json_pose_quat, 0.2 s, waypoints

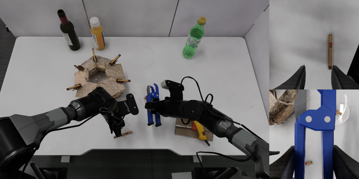R 258 -81 136, 34 51 -79, 3 -84 -54, 47. L 208 53 92, -2 -13 -99, -95 -29 5, 35. Camera -5 -8 859, 42 0 -91, 1 -100 0
{"right": {"position": [0.258, -0.081, 0.136], "rotation": [0.279, -0.945, 0.034, -0.170], "gripper": 0.047}, "left": {"position": [0.208, 0.053, 0.092], "rotation": [0.056, 0.803, -0.592, 0.031], "gripper": 0.035}}

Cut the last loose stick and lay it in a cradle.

{"right": {"rotation": [0.279, -0.944, 0.033, -0.171], "gripper": 0.046}, "left": {"position": [0.184, 0.050, 0.073], "rotation": [0.027, 0.801, -0.597, 0.027], "gripper": 0.040}}
